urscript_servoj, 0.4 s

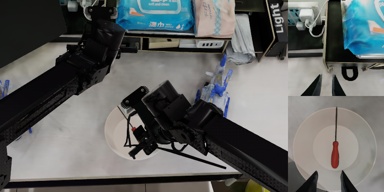R joints 40 89 64 -39 -2 2, 273 -57 105, 27 31 -91, 65 -76 -6, 31. L joints -35 120 97 -16 -26 -18, 521 42 139, 80 -4 -60, -6 -100 -1, 16. Camera -5 -2 849, 45 -6 -89, -4 -100 5
servoj([0.7051, 1.5619, 1.1122, -0.6818, -0.0428, 0.0313]) # right
rq_move(166) # right
servoj([-0.6067, 2.0998, 1.6954, -0.2810, -0.4477, -0.3126]) # left
rq_move(210) # left

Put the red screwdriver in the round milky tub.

servoj([0.7047, 1.5472, 1.1530, -0.7378, -0.0422, 0.0320]) # right
rq_move(162) # right
rq_move(208) # left
